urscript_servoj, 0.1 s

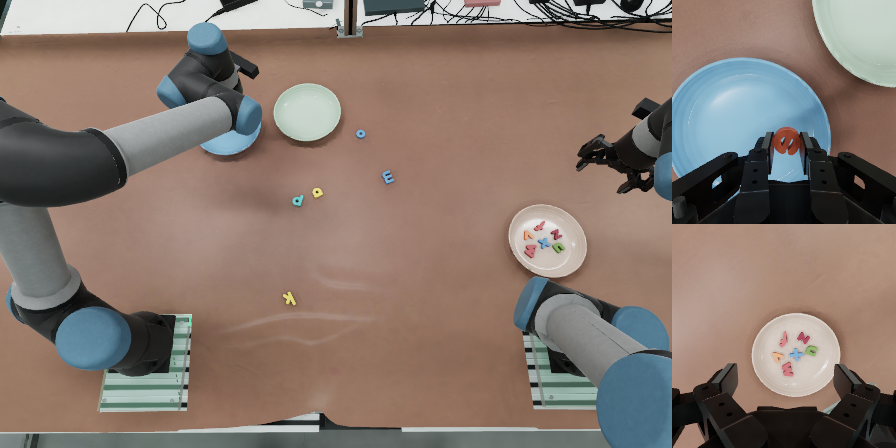R joints -203 -115 127 -101 -90 12, 330 -518 255, 0 0 -100, -58 -82 0, 85. L joints -210 -60 97 -127 -90 4, 609 325 86, 1 0 -100, -56 -83 0, 23. Camera -50 36 1046, 33 2 -94, 0 -100 -2
servoj([-3.5448, -2.0129, 2.2154, -1.7675, -1.5673, 0.2167]) # right
rq_move(1) # right
servoj([-3.6689, -1.0518, 1.6893, -2.2130, -1.5718, 0.0673]) # left
rq_move(185) # left

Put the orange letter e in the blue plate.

servoj([-3.5699, -0.9303, 1.6214, -2.2600, -1.5728, 0.0971]) # left
rq_move(254) # left
